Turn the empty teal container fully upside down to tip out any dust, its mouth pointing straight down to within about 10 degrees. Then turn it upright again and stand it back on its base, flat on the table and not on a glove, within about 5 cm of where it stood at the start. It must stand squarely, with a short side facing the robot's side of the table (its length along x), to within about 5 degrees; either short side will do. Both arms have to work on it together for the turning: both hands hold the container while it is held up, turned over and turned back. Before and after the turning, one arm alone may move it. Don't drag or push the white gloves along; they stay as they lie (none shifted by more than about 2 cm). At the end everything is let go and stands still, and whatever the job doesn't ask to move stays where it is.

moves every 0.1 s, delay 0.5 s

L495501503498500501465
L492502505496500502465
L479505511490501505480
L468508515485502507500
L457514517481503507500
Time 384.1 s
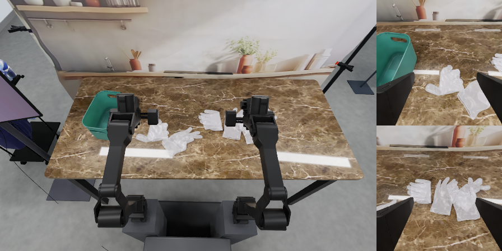C557 R566677379503563577600498498087 L453677382500565576600501500087

L450518516480503506500
L449525513480504503500
L449528510481505502500
L457529506485505500500
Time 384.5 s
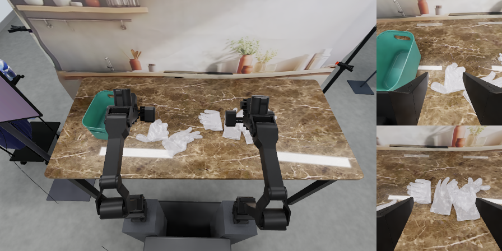C557 R566677379503563577600498498087 L447679385496572569600505499051

L464529504488504498500
L479522504493502498500
L490516503496501499500
L498507502
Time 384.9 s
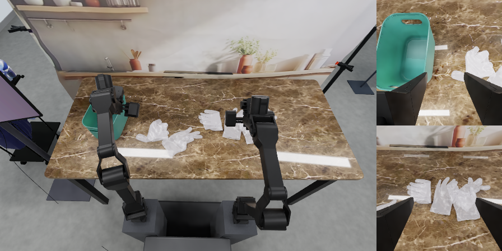C557 R566677379503563577600498498087 L428687392494588547599511492051

L500502501
hold
hold
hold
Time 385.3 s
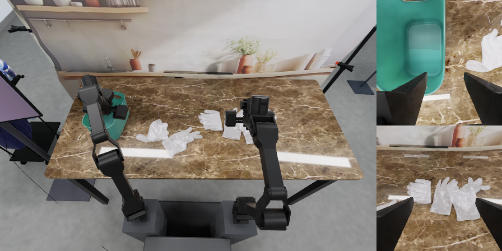C557 R566677379503563577600498498087 L415698394498594534599508485051

hold
L500506502
L498512504
L498523508
L498529510
L498532511
L499531511
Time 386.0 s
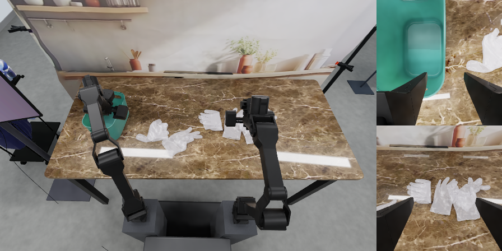C557 R566677379503563577600498498087 L415699394498594533599507485051

L499525510
L499521508
L499514505
L500510503
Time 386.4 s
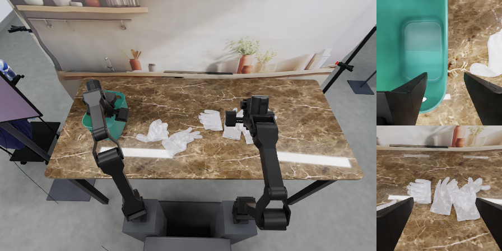C557 R566677379503563577600498498087 L415709398498594533599507485051

L500504501500500500460
L500502500500500500460
L500501500500500500463
L500500500500500500485
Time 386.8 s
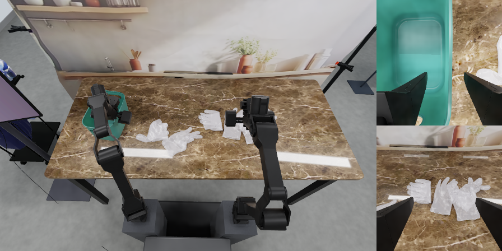C557 R566677379503563577600498498087 L414718401498594533599507485051

hold
hold
hold
hold
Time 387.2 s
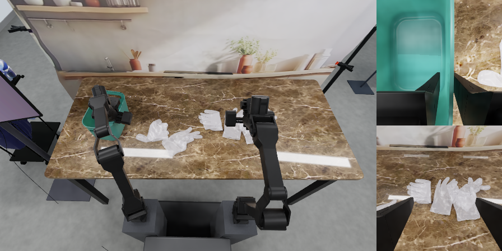C557 R566677379503563577600498498087 L415719402498594533599507485003

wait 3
R498501499499501501465 L500495499
R495503497497503501465 L500490499
R489506494493506503479 L505481498500503500498
R485508491490509505500 L510473496500506501498
R480510488488512506505 L523474491500515501498
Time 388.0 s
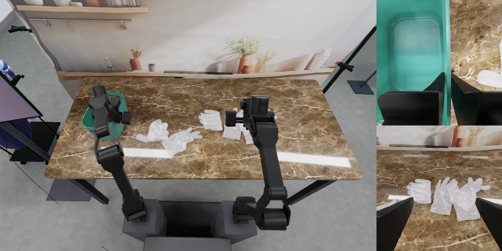C557 R566677379503563577600498498087 L415719402498594533599507485003

R478511487487513506500 L534477488501522501498
R481510489488511506500 L539487485501526500498
R485508491490510505500 L541493485500527500498
R487506492492508504500 L540496486500527500498
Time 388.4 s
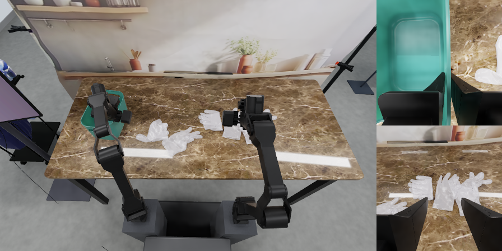C557 R561679377505570571600502491054 L416713400499595532598507482003

R487506493493507503500 L539497486500528501498
R489506494494506503500 L538499486501528501498
R490505495494506503500 L537499485501527500498
R491505495494506503500 L537499486500527500498
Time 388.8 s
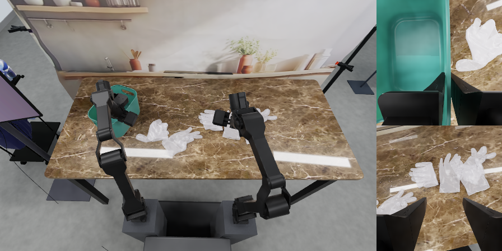C557 R554683373510580559597506476050 L428707395509595531589507455003

R491504494495505503500 L536500486500527500498
R491504495495504503500 L536501486501527500498
R491504495495505503500 L536500486501527500498
R492504496495505503500 L535500486500527501498
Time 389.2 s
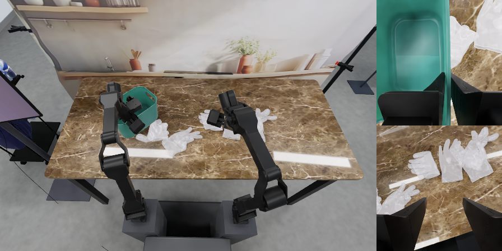C557 R549686370511587548593507465050 L445707387521594525562507422003

R492504495495505502500 L535500487500528500498
R492504495495504502500 L535501487500528500498
R491503496496504502500 L535501486501527500498
R492503496496504503500 L534500486501527500498
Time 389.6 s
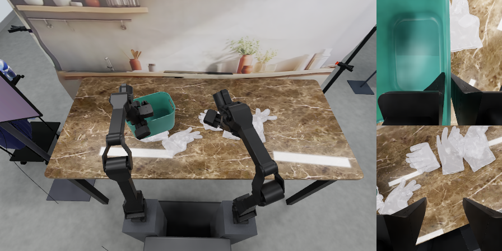C557 R545688368511591541590508458050 L459707381529594515529507404003

R492503496496504503500 L534501487500527500498
R493503496496504502500 L531500489500526500498
R493503496496504502500 L528500489500524500498
R494503497497503502500 L522500491501519499498
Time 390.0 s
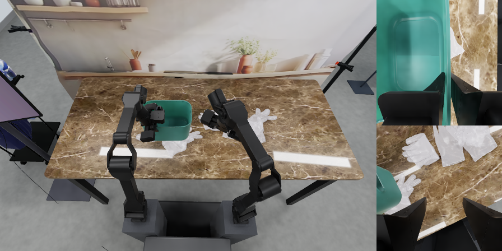C557 R542689366511593535587508452050 L470707376533594504495506400003

R495502498497502501500 L519500493501515499498
R497501499 L512500496500510500498
R498500499499501500500 L508500497500506500498
L504499499
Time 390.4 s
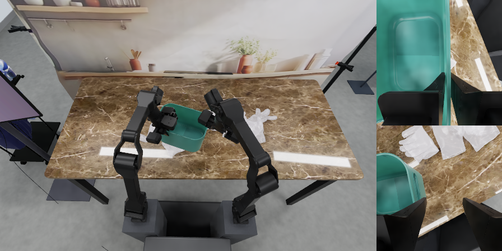C557 R539691364510596528584507446050 L483707370532594490456506410003

hold
hold
hold
hold
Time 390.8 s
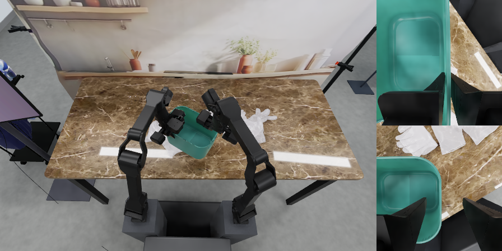C557 R537691364509596525582507444050 L489708368531594486443506418003

R499505499497500503500
R498511499494500505500
R496519498489499507500
R495525497486498509500
R496526497484498510500
R495525496484498510500
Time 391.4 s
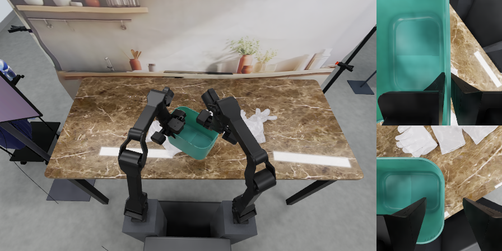C557 R537692363509597524582507443050 L489708368531594486442506419003

R496521497487499508500
R497518497490499507500
R498511499493499505500
R498507499495499503500
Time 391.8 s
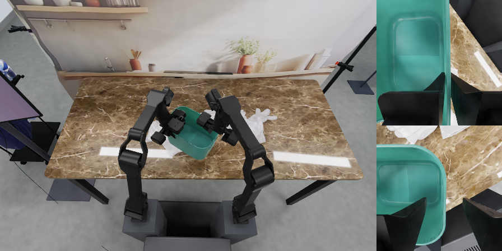C557 R536700363495600506581508443050 L489708368531594486442506419003

R499503499498500501460
R500501500500500500460
R500501500500500500464
R500500500500500500485
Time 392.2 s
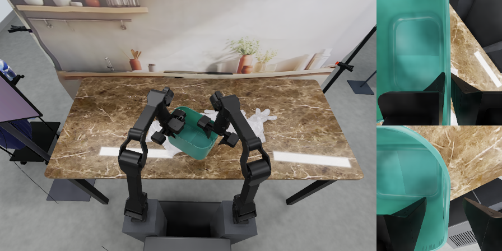C557 R535707362486599493581507442050 L489708368531594486442506419003

hold
hold
hold
hold
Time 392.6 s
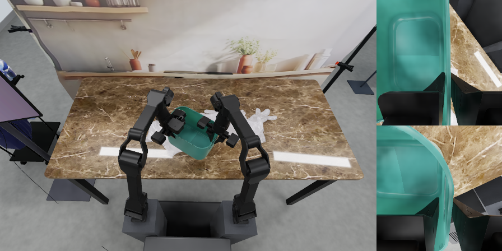C557 R534708362484598490582507443002 L489708368531594486442506419003

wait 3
R500499503502500500498 L500499503502500500498
R500498507504500500498 L499498506504500500498
R501495516508500499498 L500494516509500500498
R501493523512500499498 L500491523512500499498
R501487534518500499498 L500484533517500499498
R500483540521500499498 L500480540521500499498
R500475546525500499498 L500473545526500499498
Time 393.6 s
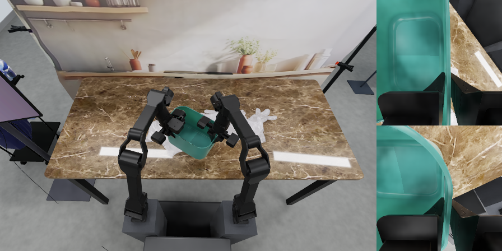C557 R534708362484598491582508443002 L489707369531594487442508419003

R500470548527500499498 L499468547527499499498
R500466548528500499498 L499463546528499499498
R499463547528500498498 L499460545528500499498
R500460545528500498498 L499458543528500498498
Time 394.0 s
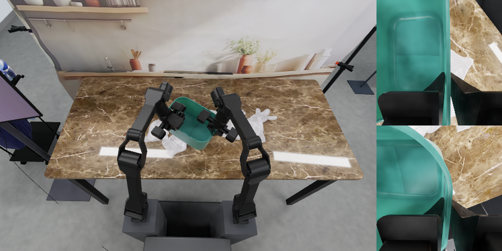C557 R534705373486598510582517445002 L489704379532595505442524422003

R500457544528500499498 L498456541528499498498
R499455541528500499498 L498453538528499499498
R499454539528501499498 L498451536528499499498
R499451535528500499498 L498450534528500499498
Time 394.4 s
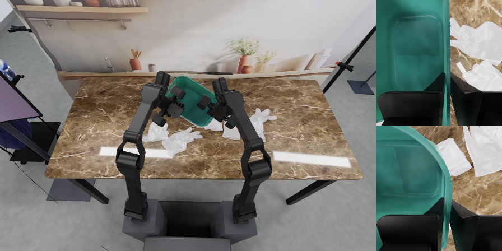C557 R535692394489587549583535457002 L490690400535583543444555438003

R499451533528500499498 L498449531528500499498
R499451531528500499498 L498449527528500499498
R498451528528500498498 L497450525528499499498
R498452524527500498498 L498451522528499499498
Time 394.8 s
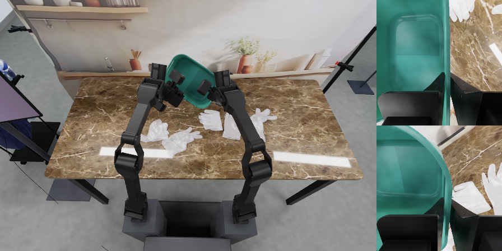C557 R535678409490566575584545471002 L490676414537564568446574460003

R498451521527500499498 L499451519528500499498
R498452518528500499498 L498452515528500499498
R498453515528500499498 L497453512528499499498
R498455511528500499498 L497456508528499499498
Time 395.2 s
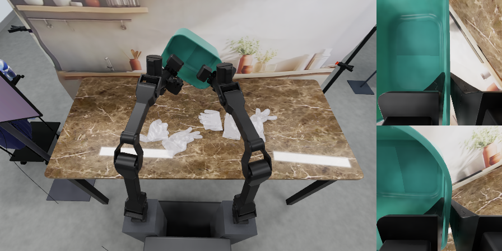C557 R535659423491532594586551491002 L489657427538532586448585491003

R498457508527500499498 L499458505528500499498
R498459503528500499498 L498460500528500499498
R498461499528500499498 L498463497528500499498
R498467495527499499498 L499467492528499499498
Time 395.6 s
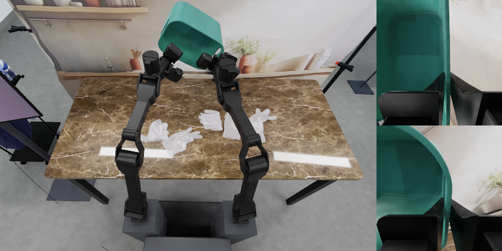C557 R534638434492490599587547512002 L489636437538492592451583528003

R499468491528500499498 L499470489528500499498
R499473486528500499498 L499475484528500499498
R498477482527500499498 L499478480528500499498
R499482477527500499498 L499485476527499499498
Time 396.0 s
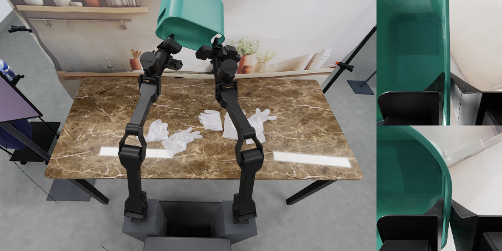C557 R534622437491453588588537529002 L488620439538456582453567557003

R499486473528500499498 L500489472527499499498
R499493470526500499498 L500496469526500499498
R499498469524499499498 L500500468524500499498
R498501472519499499498 L500504473519500499498
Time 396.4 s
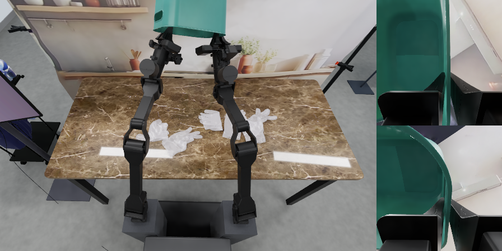C557 R533611434489427567589523539002 L488610435536431562454545577003

R499502476515500499498 L500504475516500500498
R500503484510500500498 L500503483510500500498
R499503490507500500498 L500503490506500500498
R500501495503500500498 L500502495
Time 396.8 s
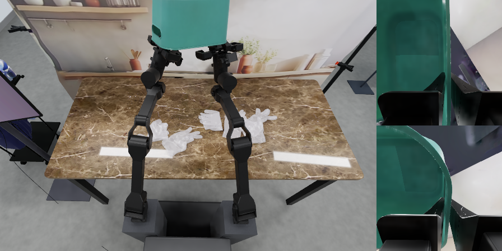C557 R533606424487408536589505545002 L487606424534412533454515588003

hold
L500502501
hold
hold
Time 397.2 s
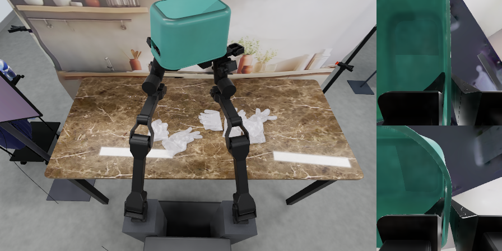C557 R532606415486402517589495545002 L487606416533407514454497589003

R499499503498500500498 L500500505498500500498
R499499507496500500498 L501498507497500500498
R499498514492499500498 L501497514492500500498
R499497520488500500498 L500496520488500500498
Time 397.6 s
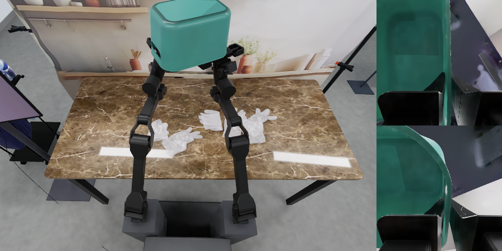C557 R532607415486402516589494545002 L487606415533407513454496589003

R499499526482500500498 L500497527482500500498
R499500529479500501498 L501498531478500500498
R500505530475500501498 L501503531475501500498
R499510529473499501498 L501508530473501501498
R500517525472499501498 L502514526473501501498
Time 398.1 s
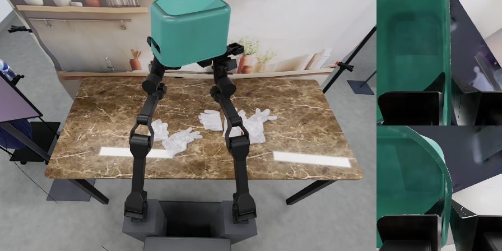C557 R533606420486404525589499546002 L487606420533408523454505589003

R500521521472500501498 L503517522472501501498
R500526515473500500498 L502523517472500501498
R500528510473500501498 L502526513472500501498
R500534506472500501498 L503532508473501501498
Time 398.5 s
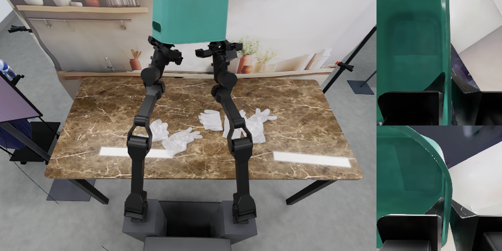C557 R533608431488418556589516542002 L487608432535422552454534582003

R501536503472500501498 L503534505473501501498
R501540498473500501498 L504537500473501501498
R501542495473500501498 L504539497473501501498
R501544490472500501498 L503543493472501501498
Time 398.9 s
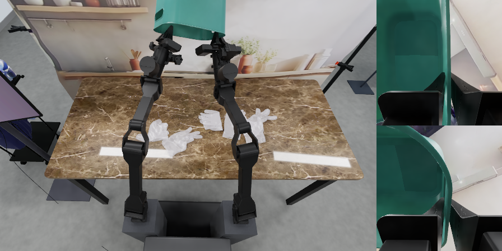C557 R533619437490445583589533533002 L488617439536449578452561563003

R501546487472500501498 L504544489472501501498
R500548483472500501498 L504546485472501501498
R501549480472500501498 L503547483473500501498
R502550477472500501498 L503549479473500501498
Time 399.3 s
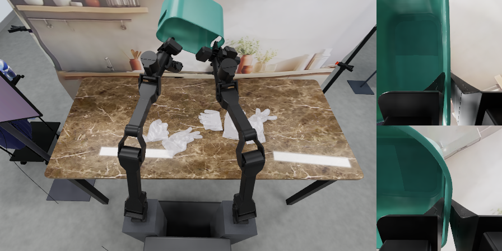C557 R534634436492480598588545517002 L489632438538482591451579536003

R502549474473500501498 L503549476473501501498
R501549470473499501498 L503549473472501501498
R502548468473500501498 L503548471472501501498
R501548465472500501498 L503548468473501501498
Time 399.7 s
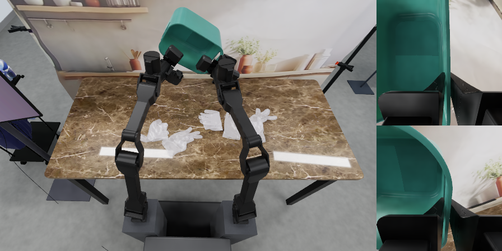C557 R535652428492519598587550497002 L489650431538519590449586503003

R500546463472500501498 L503547466473501501498
R501545460472500501498 L503545463473501501498
R501544458472500502498 L502543460473500501498
R501541456472500502498 L502542458472500501498
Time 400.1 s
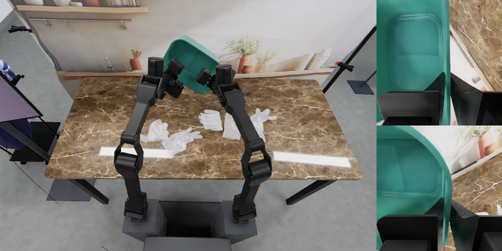C557 R535671415491554584585548478002 L490669420537553576447579471003

R501539455472500501498 L503541456472501501498
R501536452472500501498 L502537455473501501498
R501533451472500501498 L501534453473501501498
R500527453474500501498 L501528454474501501498
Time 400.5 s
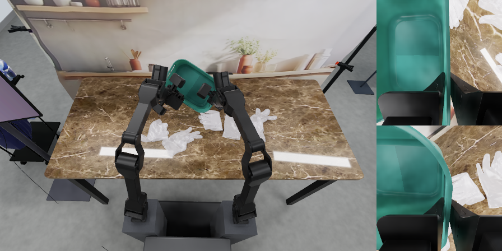C557 R535686401490579561584539463002 L490684406536576555445564447003

R499523456476500501498 L501524456476501501498
R500516464481500501498 L501517464481500501498
R500511470484500501498 L500512471484500501498
R500507480489501500498 L501507481490500500498
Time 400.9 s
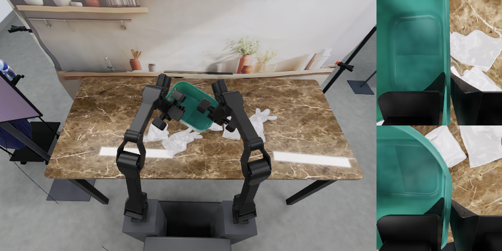C557 R535701380487597523583523449002 L490700386533593518443535426003

R500505487493501500498 L500504488494500500498
R500502495497500500533 L500502495
R500501499499500500533
R500500500500500500526
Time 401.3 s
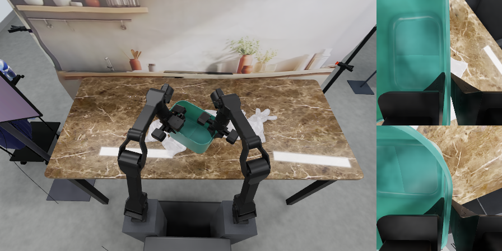C557 R535707365485599496582510444002 L489707371531595491442511419003

hold
hold
hold
hold
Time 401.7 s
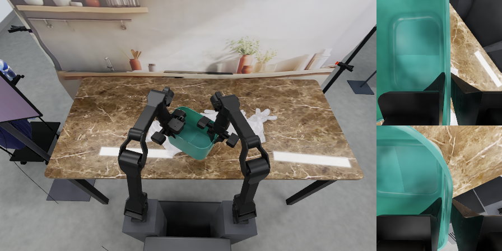C557 R534708362485598490582507443019 L489708368531594486442507419003

hold
hold
hold
hold
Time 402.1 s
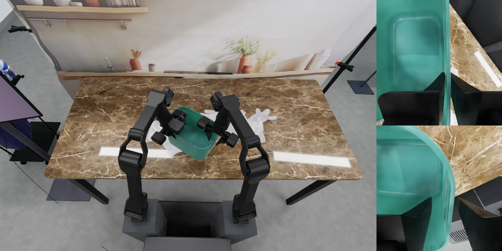C557 R534708361485598489582507443035 L489708368531594486442507419003

hold
R502493501504500498508
R503486502509501495508
R505474504516502490505
R507467506520502487500
R510464508522501487500 L497500501500498500498
R513466508522499487500 L495500503500495500498
R520473511521493489513 L486499506500487500498
R525478514520488490513 L480499509500482500498
R529482516519485491520 L474499512500476500498
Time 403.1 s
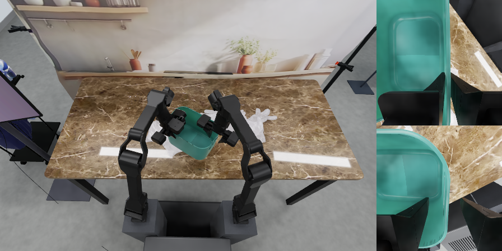C557 R536699363497600508582507443043 L489708368531594486442507419003

R528483516518483491511 L471499513500473500498
R529484516518483491524 L469499514500472500498
R529485516518483491515 L468499514500472500498
R527485515517485491509 L468499514500473500498
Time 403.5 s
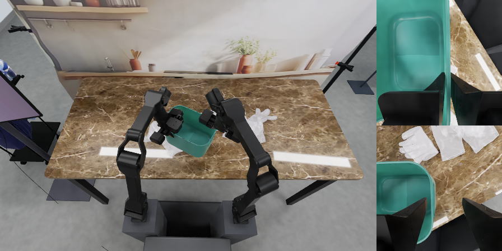C557 R543689367510593536588509453058 L485707370532594491455507411003

R525486514516486492500 L467498514500472500498
R520489511512488494500 L467499515500472500498
R516491509510490495500 L467499514500472500498
R509494505507493496500 L467499515500472500498
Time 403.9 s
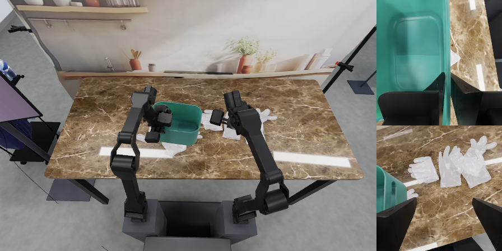C557 R556683373510579560597506477088 L474707376533594504492507401003

R506496504504496498500 L466498515500472500498
R503498502 L466498515500472500498
L465499515500472500498
L464499515500472500498
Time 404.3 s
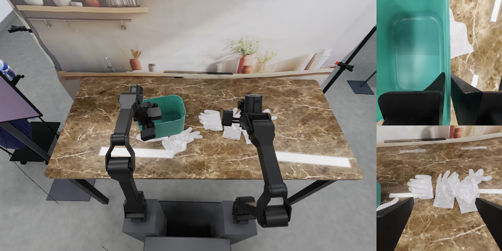C557 R564678378504567574600500495086 L462707382529594516530507405003

L464500516500472500498
L464501516500473500498
L464501516501472500498
L462502516501472500498
